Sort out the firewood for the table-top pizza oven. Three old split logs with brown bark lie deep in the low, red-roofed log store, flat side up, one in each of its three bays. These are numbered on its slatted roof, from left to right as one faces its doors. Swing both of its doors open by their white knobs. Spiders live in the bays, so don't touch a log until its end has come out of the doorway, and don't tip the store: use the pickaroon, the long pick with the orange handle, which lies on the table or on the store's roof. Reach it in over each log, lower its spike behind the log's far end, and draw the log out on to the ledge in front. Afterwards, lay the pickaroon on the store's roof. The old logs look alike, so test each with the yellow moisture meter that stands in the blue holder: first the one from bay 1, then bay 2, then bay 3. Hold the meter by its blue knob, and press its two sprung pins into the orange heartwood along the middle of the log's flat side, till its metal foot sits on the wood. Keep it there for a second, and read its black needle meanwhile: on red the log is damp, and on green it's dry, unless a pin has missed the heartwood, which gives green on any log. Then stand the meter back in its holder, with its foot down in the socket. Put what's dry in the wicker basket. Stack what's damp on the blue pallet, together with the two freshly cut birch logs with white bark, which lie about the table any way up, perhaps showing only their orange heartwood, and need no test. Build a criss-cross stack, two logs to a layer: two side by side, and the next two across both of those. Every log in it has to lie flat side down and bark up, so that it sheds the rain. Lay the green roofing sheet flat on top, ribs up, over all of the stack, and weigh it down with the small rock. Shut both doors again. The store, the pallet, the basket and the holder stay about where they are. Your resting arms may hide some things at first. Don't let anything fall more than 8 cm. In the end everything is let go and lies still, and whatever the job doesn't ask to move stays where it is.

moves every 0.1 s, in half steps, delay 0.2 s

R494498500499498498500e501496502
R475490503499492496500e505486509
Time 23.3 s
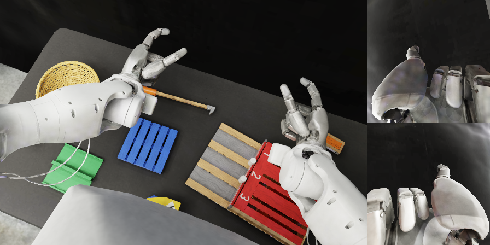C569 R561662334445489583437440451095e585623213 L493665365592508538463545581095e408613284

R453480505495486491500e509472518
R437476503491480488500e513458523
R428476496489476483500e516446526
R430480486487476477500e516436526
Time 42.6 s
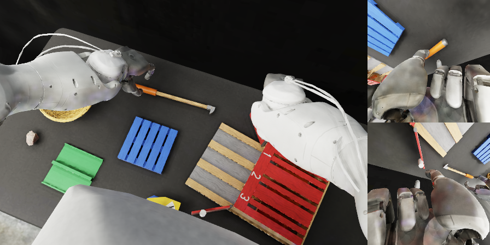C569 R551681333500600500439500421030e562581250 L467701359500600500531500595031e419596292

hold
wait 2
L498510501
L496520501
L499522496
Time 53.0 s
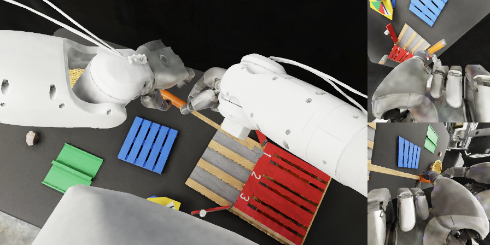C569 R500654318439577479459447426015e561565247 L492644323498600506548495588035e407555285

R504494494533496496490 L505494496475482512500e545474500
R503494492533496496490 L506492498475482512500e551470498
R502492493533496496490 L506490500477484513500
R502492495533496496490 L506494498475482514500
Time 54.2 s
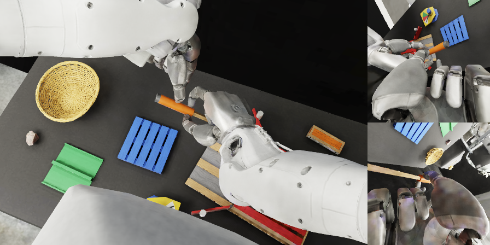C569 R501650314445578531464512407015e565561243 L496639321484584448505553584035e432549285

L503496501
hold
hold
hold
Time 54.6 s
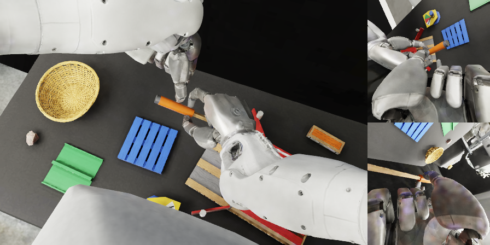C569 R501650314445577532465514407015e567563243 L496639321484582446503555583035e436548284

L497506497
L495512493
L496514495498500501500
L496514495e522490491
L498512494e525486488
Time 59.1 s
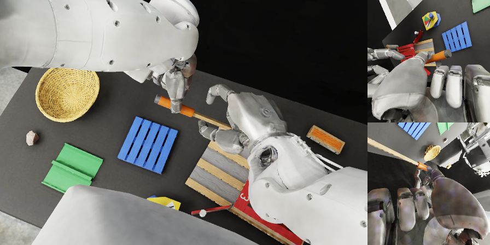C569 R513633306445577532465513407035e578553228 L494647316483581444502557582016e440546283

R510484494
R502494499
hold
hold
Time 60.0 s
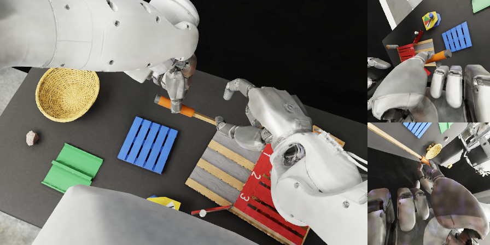C569 R520632309447579532464513407035e581553223 L494647316483581444502557582016e440546283

R574576553489500489500e495542536
R580584547487500488500e493546537
R582590541486500486500e493550537
R582590535486500486500e492554535
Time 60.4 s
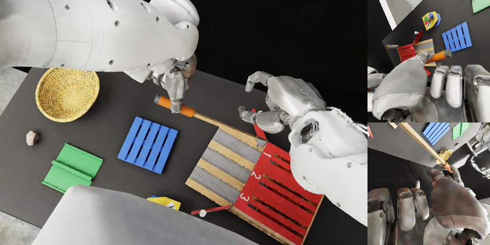C569 R536648320454585526464509407035e580561230 L494647316483581444502557582016e440546283

R580586525487500488500e491554531
R575580518487498488500e489552528
R563568512488498490500e490548523
R549556505490498491500e491540516
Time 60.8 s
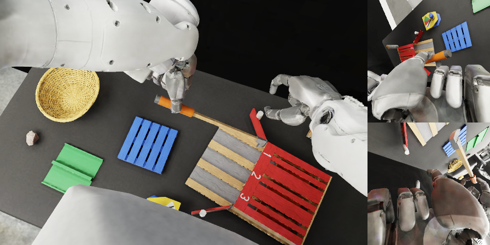C569 R554666327463591517465503406035e578571237 L494647316483581444502557582016e440546283

R535542502493498494500e494530511
R520524501e496518506
R506508500e499506503
hold
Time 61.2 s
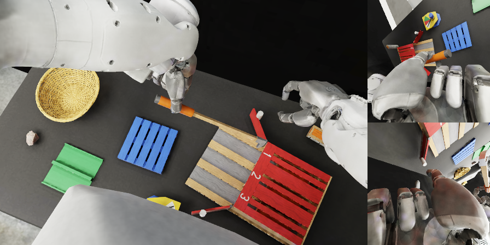C569 R563675328467594512466500406035e577578240 L494647316483581444502557582016e440546283

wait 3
L500506506501500497490e499504503
L505520518506500493490e497514510
L508538533513500489490e496528517
L513554546515502484490e493540522
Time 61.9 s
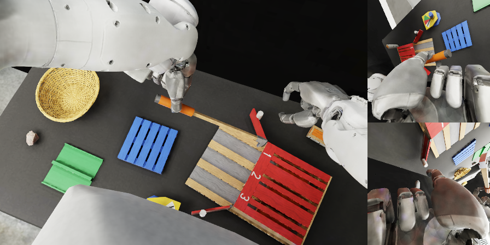C569 R563675328467594512466500406035e577579240 L494649318485583446503555584016e440548284

L514568554519506478490e491552527
L513578557522508474490e487560527
L509582557524510474490e485566527
L504584550526512473490e481570524
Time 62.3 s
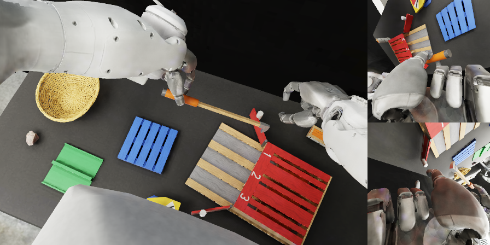C569 R563675328467594512466500406035e577579240 L497661328495591458513542590016e438556288

L500582540526516473490e478574521
L495580527525520475490e478574515
L490574514523522476490e478572510
L487568501520524480490e479564506
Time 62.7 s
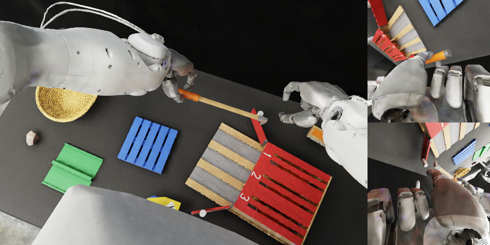C569 R563675328467594512466500406035e577579240 L498680340513597479532516593016e434573293

L486558492519522482490e480558503
L486548486514518486490e483548500
L489534487509516490490e487534499
L494520490506510493490e493520498
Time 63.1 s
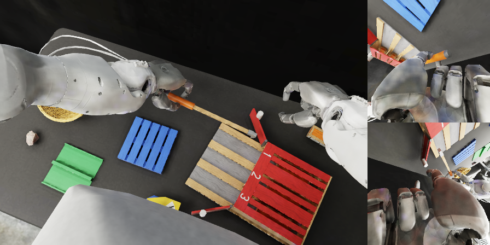C569 R563675328467594512466500406035e577579240 L495692339523597490548498588016e430585294

L499506496e497508499
hold
hold
hold
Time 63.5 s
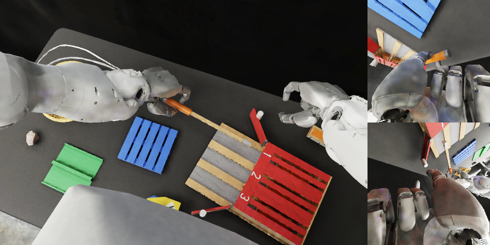C569 R563675328467594512466500406035e577579240 L494695338526596491551494586016e429588294

hold
L507504495
L515510490498500501490
L519512488
L519510488
L519508488499500503490
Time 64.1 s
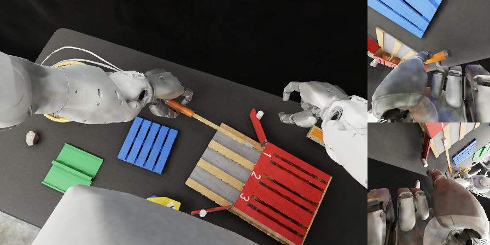C569 R563675328467594512466500406035e577579240 L497696336526596490551495586016e431589293

L522508490
L523504487
L524502484
L525500486
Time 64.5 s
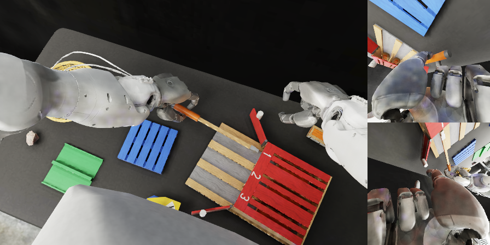C569 R563675328467594512466500406035e577579240 L501698334524596490552496586016e434590293

L519500488
L521500488
L523498487
L525496486
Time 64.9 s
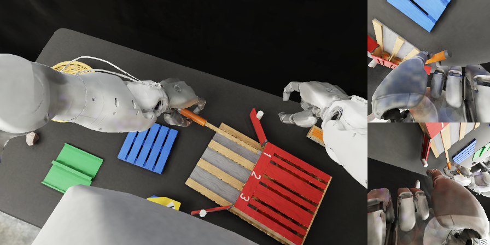C569 R563675328467594512466500406035e577579240 L505698331524596490551496586016e436590293

L520496490
L521498488
L523500487
L525500486
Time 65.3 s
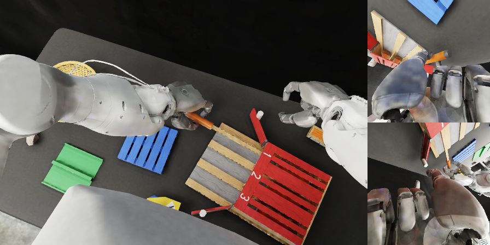C569 R563675328467594512466500406035e577579240 L510698328524596490551496586016e439590293

L521500488
L520500486
L522500485
L524500484
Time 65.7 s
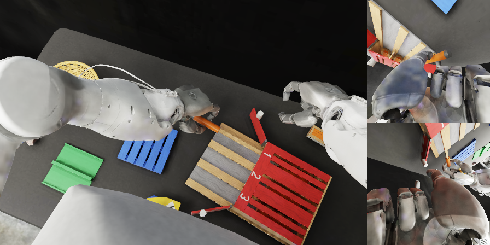C569 R563675328467594512466500406035e577579240 L515697325524596490552496586016e442590292

L521500488
L521500488
L522500485
L524500484
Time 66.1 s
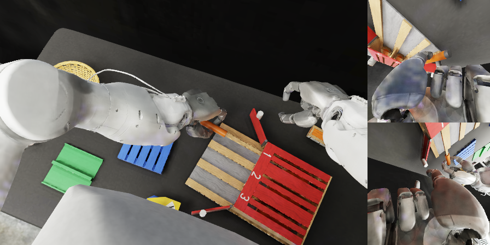C569 R563675328467594512466500406035e577579240 L519697323524596490552496586016e444591292

L519500488
L519500488e501510497
L522500485e501512497
L522502485
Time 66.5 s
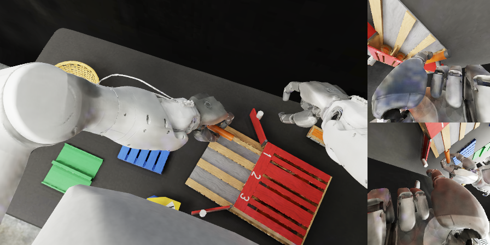C569 R563675328467594512466500406035e577579240 L524697319525596490552496585016e447591291

L519502488
L521500488
L523500487
L524500484
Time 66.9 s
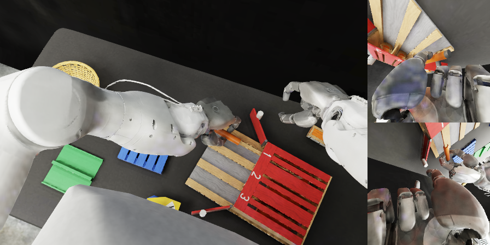C569 R563675328467594512466500406035e577579240 L529697317524596490552496586016e448593290

L518500487e499514498
L521500488e497516499
L519502488
L524502484
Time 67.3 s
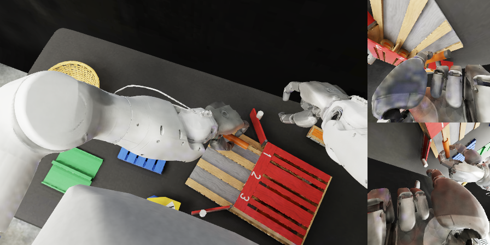C569 R563675328467594512466500406035e577579240 L533697314524596490551496586016e450595289

L519502488
L517500487
L517500489
L512500493e496514500
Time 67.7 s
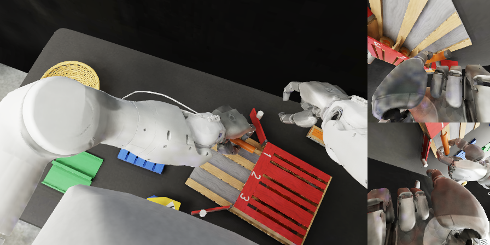C569 R563675328467594512466500406035e577579240 L537697311524596490552496586016e452597288

L503500497e490512502
L496510501
L500518500
L499522498
